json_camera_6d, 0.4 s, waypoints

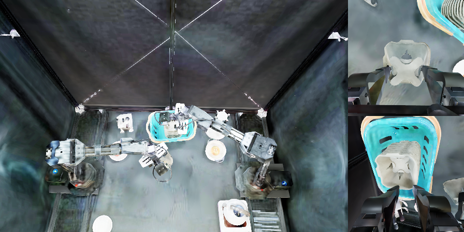R 7 38 1127, -32 26 91, 5 97 -25, 23. L -76 221 1128, 25 40 88, 79 -61 5, 55. Camera 1254, 2 -44 -90
{"right": {"position": [0.007, 0.038, 1.127], "rotation": [0.947, 0.031, 0.320, 0.054, 0.966, -0.253], "gripper": 0.023}, "left": {"position": [-0.076, 0.221, 1.128], "rotation": [-0.558, -0.687, 0.466, 0.793, -0.607, 0.055], "gripper": 0.055}}

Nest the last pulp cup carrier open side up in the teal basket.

{"right": {"position": [0.014, 0.075, 1.099], "rotation": [0.845, 0.127, 0.520, -0.034, 0.982, -0.186], "gripper": 0.022}, "left": {"position": [-0.082, 0.226, 1.058], "rotation": [-0.637, -0.265, 0.723, 0.392, -0.920, 0.008], "gripper": 0.021}}
